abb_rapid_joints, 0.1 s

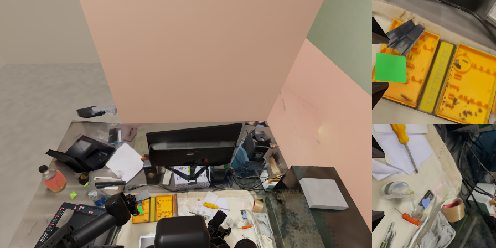R joints 40 -1 18 -138 -27 29 -74, 235 -237 106, 45 -59 -68, -72 -68 11, 71. L joints -21 62 -46 -131 1 75 -44, 347 262 85, 18 -11 -98, -92 -38 -12, 54. Camera -58 -2 1253, 68 -4 -73, -4 -100 2
T_ROB_R: MoveAbsJ [39.5,-1.1,18.1,-138.4,-27.2,28.7,-74.3], vmax, fine, tool0;
T_ROB_R: g_MoveTo 70.7;
T_ROB_L: MoveAbsJ [-20.7,61.7,-45.9,-131.4,1.3,74.7,-44.4], vmax, fine, tool0;
T_ROB_L: g_MoveTo 53.6;

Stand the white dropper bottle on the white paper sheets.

T_ROB_R: MoveAbsJ [37.7,-0.2,19.1,-135.5,-24.9,27.4,-77.0], vmax, fine, tool0;
T_ROB_R: g_MoveTo 71.4;
T_ROB_L: MoveAbsJ [-4.6,66.4,-21.6,-132.7,15.2,70.2,-40.7], vmax, fine, tool0;
T_ROB_L: g_MoveTo 54.2;
